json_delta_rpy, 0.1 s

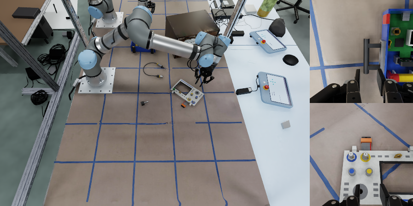R 737 -481 101, -35 -41 -84, -76 64 0, 33. L 350 107 137, -1 -1 -100, -6 -100 1, 29. Camera 436 -1136 1006, 0 49 -87, 100 -1 0

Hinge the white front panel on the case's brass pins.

{"right": {"position": {"x": 0.0, "y": 0.4, "z": 0.2}}, "left": {"grip": 0.32}}
